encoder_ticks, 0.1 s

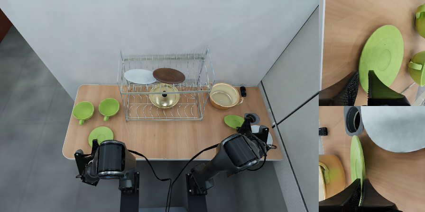R joints -69 94 -38 72 39 -31, 246 -382 60, 69 -8 -72, -72 5 -69, 6. L joints 93 83 -11 -71 46 55, 143 306 26, 69 12 -71, 69 15 70, 16. Camera -141 29 936, 51 -1 -86, 1 -100 1
1265,3116,1621,2872,2486,1697,6,3104,2989,1921,1235,2577,2673,16

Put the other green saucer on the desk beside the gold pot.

1256,3166,1652,2964,2492,1577,0,3104,2989,1921,1235,2577,2673,15
